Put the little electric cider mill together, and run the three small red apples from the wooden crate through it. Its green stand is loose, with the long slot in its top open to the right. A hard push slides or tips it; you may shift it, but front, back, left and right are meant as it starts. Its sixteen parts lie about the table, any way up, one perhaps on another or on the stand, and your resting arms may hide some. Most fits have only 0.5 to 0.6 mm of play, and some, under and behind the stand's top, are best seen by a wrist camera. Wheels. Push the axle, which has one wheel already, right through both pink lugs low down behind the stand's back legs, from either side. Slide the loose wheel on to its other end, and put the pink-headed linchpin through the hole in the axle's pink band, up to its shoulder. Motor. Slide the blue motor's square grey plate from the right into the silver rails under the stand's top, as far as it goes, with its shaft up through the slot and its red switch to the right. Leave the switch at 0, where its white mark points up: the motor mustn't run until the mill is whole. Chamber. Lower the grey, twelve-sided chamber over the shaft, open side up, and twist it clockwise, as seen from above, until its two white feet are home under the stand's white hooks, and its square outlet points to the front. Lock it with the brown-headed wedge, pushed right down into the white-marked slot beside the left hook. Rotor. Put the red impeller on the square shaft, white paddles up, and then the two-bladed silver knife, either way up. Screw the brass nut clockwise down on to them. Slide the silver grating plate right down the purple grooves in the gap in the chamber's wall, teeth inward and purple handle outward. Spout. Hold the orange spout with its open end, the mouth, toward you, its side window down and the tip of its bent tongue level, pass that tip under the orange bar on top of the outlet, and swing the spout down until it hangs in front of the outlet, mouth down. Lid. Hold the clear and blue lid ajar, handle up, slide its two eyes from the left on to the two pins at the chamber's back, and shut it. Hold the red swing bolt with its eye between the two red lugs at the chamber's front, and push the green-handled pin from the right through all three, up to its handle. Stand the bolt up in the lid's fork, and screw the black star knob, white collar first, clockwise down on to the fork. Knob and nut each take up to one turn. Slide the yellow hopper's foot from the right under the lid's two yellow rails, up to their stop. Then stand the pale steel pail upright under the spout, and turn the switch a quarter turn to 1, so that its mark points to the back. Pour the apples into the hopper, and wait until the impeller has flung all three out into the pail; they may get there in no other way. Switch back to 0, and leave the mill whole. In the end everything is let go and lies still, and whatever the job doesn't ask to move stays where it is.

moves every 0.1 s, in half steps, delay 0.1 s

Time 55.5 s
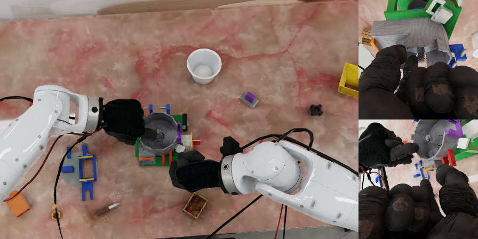C570 R503746313484585550595499532022e615701261 L477759331526587458587498550011e395709266

L480478478518524496500
L469494461525536492509e463450493
L458500454535546491509
L453502445539554490510
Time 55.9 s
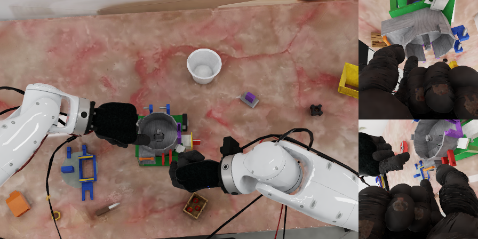C570 R503746313484585550595499532022e615701261 L473755327523592467594488532017e390703265

L454502437539558488506e468458481
L452510433541560488500e469452485
L448516435541560490500
L451532441537554491500
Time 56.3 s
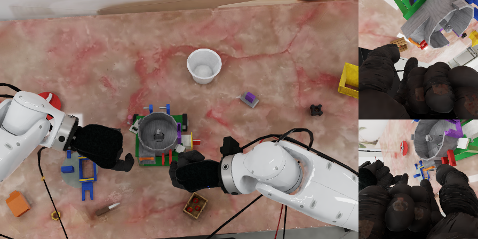C570 R503746313484585550595499532022e615701261 L465756317522597487597476488024e385697262

L457542448537552489500
L457568446537552489500
L457586446535550489500
L457598442535550489500
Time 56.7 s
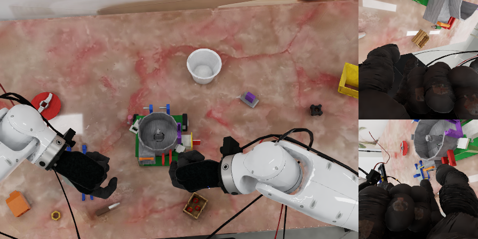C570 R503746313484585550595499532022e615701261 L456766307528596506582479446024e383696260

L457600442535550489500e504510500
L461594444533548491500e505506507
L461590448533546493500
L471564463525534494500
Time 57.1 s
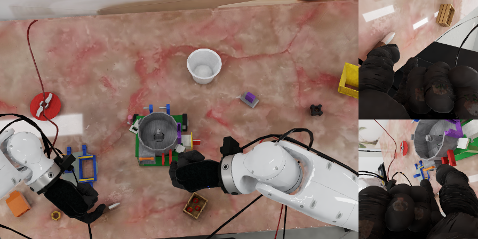C570 R503746313484585550595499532022e615701261 L448785296540590519555493417024e384698259

L481548470514522495500
L491524485506510499500e503496508
L497510492e503492510
hold
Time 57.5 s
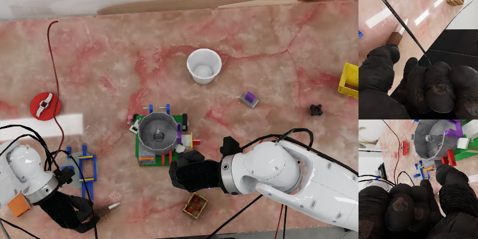C570 R503746313484585550595499532023e615701261 L445793292545587522544500410024e384700259

hold
hold
hold
L514524503500502498500
L526548506
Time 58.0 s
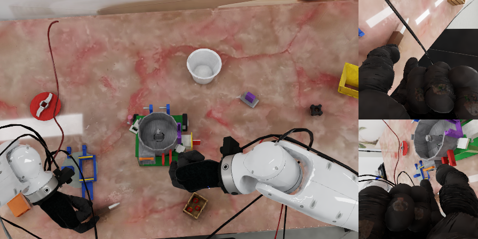C570 R503746313484585550595499532023e615701261 L445794292545587522543500410024e385700261

L524550502
L514538501e527512529
L504524500500502502493e518498524
L494516497500502502493
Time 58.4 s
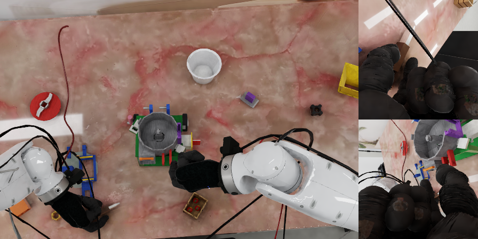C570 R503746313484585550595499532023e615701261 L450801293546586521543499410023e390704265

L492510499500500500493
L494508499
L498506498500500502484e505494511
L498504496500500502486e505492511
